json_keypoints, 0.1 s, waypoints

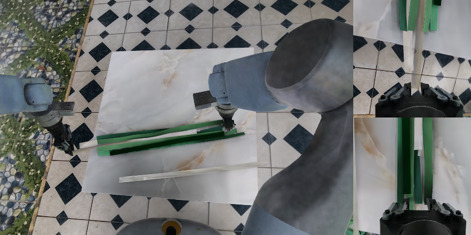R 481 -213 17, 1 0 -100, 99 17 1, 36. L 381 354 -3, -32 6 -94, -93 -19 30, 20. Camera 153 -202 869, 38 18 -91, 7 -98 -16
{"right": {"points": [480.6, -212.4, 136.8, 453.9, -217.5, 16.6, 508.7, -208.3, 16.9]}, "left": {"points": [419.2, 346.6, 110.2, 362.2, 350.5, 2.8, 399.3, 357.9, -9.3]}}

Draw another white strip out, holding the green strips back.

{"right": {"points": [480.6, -213.1, 136.4, 453.2, -217.4, 16.4, 508.2, -208.6, 16.5]}, "left": {"points": [419.8, 346.3, 110.7, 365.0, 350.7, 2.6, 397.7, 357.2, -8.0]}}
